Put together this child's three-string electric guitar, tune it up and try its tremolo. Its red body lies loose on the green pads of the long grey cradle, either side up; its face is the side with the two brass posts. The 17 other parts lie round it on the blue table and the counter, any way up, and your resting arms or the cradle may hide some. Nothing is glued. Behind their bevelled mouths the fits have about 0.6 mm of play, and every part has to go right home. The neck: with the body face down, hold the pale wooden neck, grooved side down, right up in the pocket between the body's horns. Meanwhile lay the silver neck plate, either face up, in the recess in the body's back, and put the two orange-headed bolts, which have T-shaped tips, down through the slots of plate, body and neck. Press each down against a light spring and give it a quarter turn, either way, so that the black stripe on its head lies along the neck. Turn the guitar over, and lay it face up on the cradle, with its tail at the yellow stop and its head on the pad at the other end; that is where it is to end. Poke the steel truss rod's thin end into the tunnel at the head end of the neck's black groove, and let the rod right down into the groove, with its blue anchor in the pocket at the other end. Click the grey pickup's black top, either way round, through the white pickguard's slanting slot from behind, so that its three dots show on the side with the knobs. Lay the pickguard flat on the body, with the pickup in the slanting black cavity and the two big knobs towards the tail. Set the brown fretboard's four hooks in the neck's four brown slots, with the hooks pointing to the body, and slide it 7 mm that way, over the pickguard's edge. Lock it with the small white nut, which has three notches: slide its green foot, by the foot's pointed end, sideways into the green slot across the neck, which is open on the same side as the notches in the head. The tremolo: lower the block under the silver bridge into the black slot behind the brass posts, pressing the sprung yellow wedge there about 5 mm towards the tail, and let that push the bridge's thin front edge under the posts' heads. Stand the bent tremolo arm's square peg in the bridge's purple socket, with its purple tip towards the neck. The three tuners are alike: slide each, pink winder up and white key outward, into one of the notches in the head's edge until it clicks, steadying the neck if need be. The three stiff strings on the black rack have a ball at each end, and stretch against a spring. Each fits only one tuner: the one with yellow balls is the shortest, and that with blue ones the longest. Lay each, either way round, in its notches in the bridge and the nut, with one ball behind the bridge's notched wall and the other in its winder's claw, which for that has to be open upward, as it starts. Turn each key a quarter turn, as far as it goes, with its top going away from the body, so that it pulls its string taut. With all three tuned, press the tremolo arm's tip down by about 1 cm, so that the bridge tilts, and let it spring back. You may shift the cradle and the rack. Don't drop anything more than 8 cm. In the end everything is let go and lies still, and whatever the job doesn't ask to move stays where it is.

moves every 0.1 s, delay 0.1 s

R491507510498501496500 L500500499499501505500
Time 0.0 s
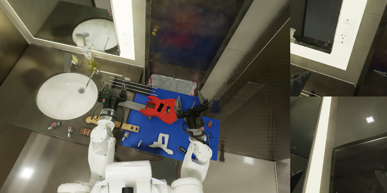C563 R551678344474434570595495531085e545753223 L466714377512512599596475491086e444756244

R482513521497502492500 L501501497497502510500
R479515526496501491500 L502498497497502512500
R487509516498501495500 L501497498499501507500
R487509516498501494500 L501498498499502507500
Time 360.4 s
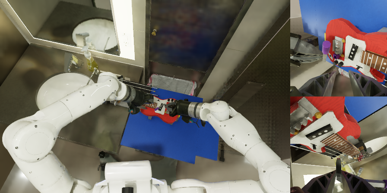C563 R531727351431560540434469432005e604651252 L514717351563577512423560519021e421631283

L507498498503505498500
L506498498503504498500
L506499498504505499500
L507499496503505499500
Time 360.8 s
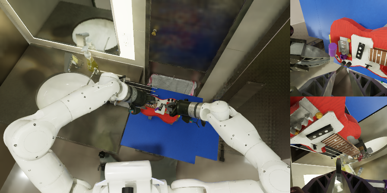C563 R531727351431560541434469432005e604651252 L517716350566575511426560530021e419632284

L507499497503505499500
L507499498503505498500
L507498498504505498500e495507505
L503499499502503499500
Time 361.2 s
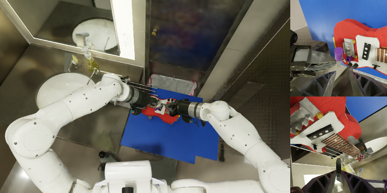C563 R531727351431560541433469432005e604651252 L519716349567573510430560539021e419634285

L502500499
hold
hold
hold
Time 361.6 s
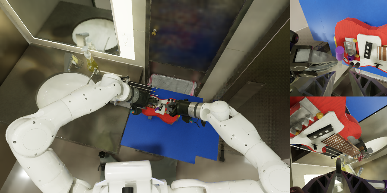C563 R531727351431560541433469432005e604651252 L520716349568573510431560540021e418635286

hold
L507506499504497498500
L512510498507494496500
L509512493506495497500
L507510495503497498500
L506509498
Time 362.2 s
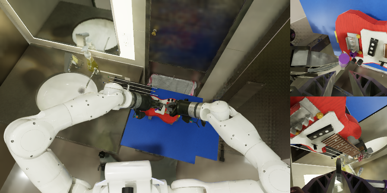C563 R531727351431560541433469432005e604651252 L524719349570568520431560541021e417635286

L506508500500499500500
L505505500
L504504500
L504505501
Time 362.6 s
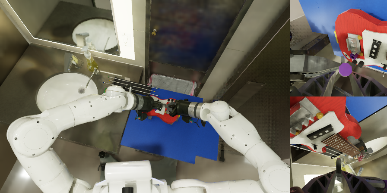C563 R531727351431560541433469432005e604651252 L526721349570568521431560540021e418635287

L505505502
L505504502
L503502501
hold
